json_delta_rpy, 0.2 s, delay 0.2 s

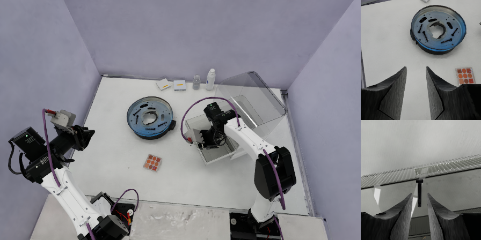R 299 -92 90, -10 41 -91, 95 30 3, 21. L 240 369 287, 91 -29 -30, -30 -95 2, 28. Camera -83 4 943, 52 4 -86, 8 -100 1

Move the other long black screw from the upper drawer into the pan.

{"right": {"position": {"x": -1.1, "y": -0.1, "z": -0.6}, "rotation": {"roll": -0.1, "pitch": -0.1, "yaw": 0.0}}, "left": {"grip": 0.34}}
